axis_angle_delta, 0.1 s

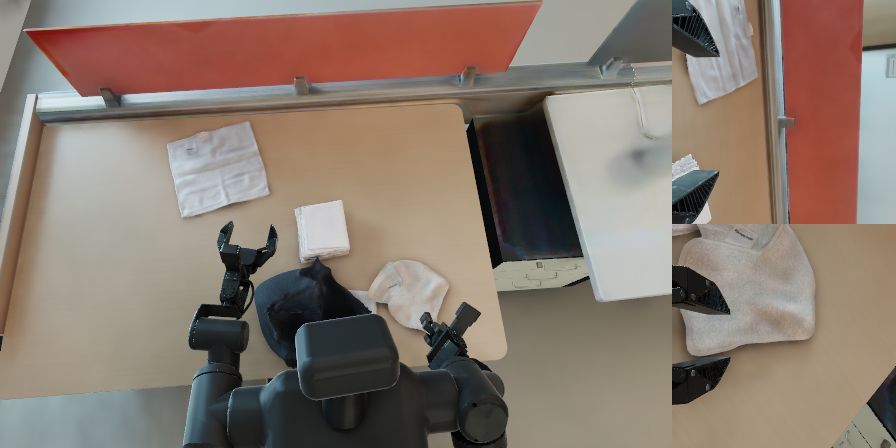R 187 -292 172, 46 -11 -88, -56 -80 -19, 46. L 480 213 337, 95 -17 -26, -17 -99 2, 108. Camera 47 8 1441, 34 -2 -94, -6 -100 0

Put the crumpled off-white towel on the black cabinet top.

right position: 0.1 -0.1 -0.6; rotation: 0.02 0.07 1.00 1.0; gripper: 4.6
